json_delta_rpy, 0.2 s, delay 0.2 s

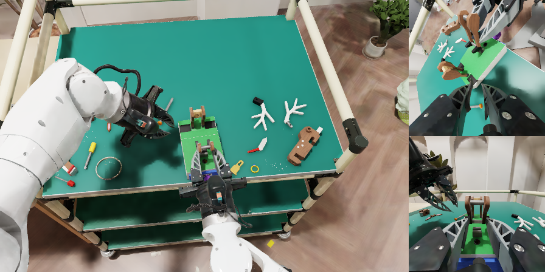R 529 -30 90, 99 10 -5, 10 -100 -1, 34. L 598 56 92, 12 -56 -82, -65 58 -50, 19. Camera 179 6 746, 51 -5 -86, -9 -100 1

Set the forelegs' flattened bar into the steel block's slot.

{"right": {"position": {"x": 1.0, "y": 0.0, "z": -5.1}, "rotation": {"roll": 0.0, "pitch": -0.5, "yaw": 0.5}, "grip": 0.00}, "left": {"position": {"x": -0.1, "y": -0.6, "z": 0.2}, "grip": 0.23}}
